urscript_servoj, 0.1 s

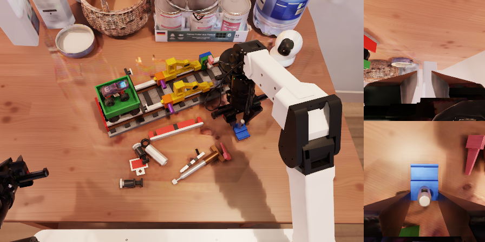R joints 16 136 113 -83 2 -5, 373 -180 28, -25 -10 -96, -40 92 1, 36. L joints 13 23 26 -39 1 -1, 206 349 150, 78 20 -59, -25 97 -1, 20. Camera 3 -4 784, 45 -2 -90, 2 -100 3
servoj([0.2860, 2.3808, 1.9793, -1.4401, 0.0391, -0.0866]) # right
rq_move(150) # right
servoj([0.2209, 0.4072, 0.4608, -0.6784, 0.0147, -0.0208]) # left
rq_move(197) # left

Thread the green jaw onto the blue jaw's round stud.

servoj([0.2895, 2.3562, 2.0268, -1.5142, 0.0387, -0.0837]) # right
rq_move(187) # right
rq_move(196) # left
